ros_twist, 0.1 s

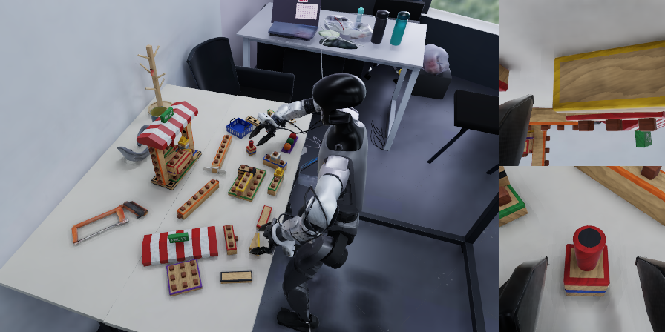R 333 -183 58, 56 66 -50, 76 -65 0, 49. L 185 262 29, 71 -2 -71, 2 100 0, 81. Camera 13 864 972, 23 -68 -70, -95 -31 0

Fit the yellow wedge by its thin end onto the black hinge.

right_twist: {linear: {x: 0.000, y: 0.000, z: 0.000}, angular: {x: 0.00, y: 0.00, z: 0.00}}
right_gripper: {position: 0.049}
left_twist: {linear: {x: 0.004, y: 0.003, z: 0.000}, angular: {x: 0.00, y: 0.00, z: 0.00}}
left_gripper: {position: 0.079}
